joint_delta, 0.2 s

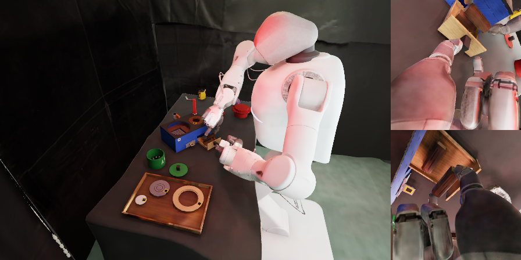R joints 96 -27 -29 106 -114 18 -17, 375 17 74, 20 -14 -97, -61 -79 -1, 54, tips -51 -65 200, -50 -131 201, -24 -78 95, -3 -79 90, 15 -86 80. L joints 15 -57 33 108 94 -30 -22, 307 64 54, 81 -56 -17, -57 -82 0, 31, tips -48 75 196, -47 115 196, -26 77 97, -6 78 92, 12 85 81. Camera 159 968 784, 24 -78 -58, -95 -30 0

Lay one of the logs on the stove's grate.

R497497548434548497586493t500501500i500500500r500500500 L500500500500500500500503t500501500i500499500r500500500
